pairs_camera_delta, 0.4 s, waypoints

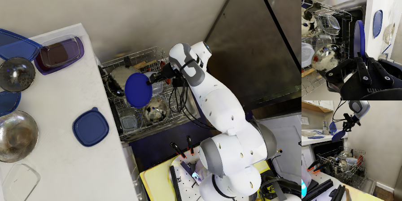R -5 -93 1105, -73 39 57, -59 8 -81, 12. Camera 1160, 0 -19 -98

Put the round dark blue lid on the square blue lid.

position x=-95 y=+109 z=-52 rotation rx=-8.4 ry=-19.8 rz=+5.5 grip=-12
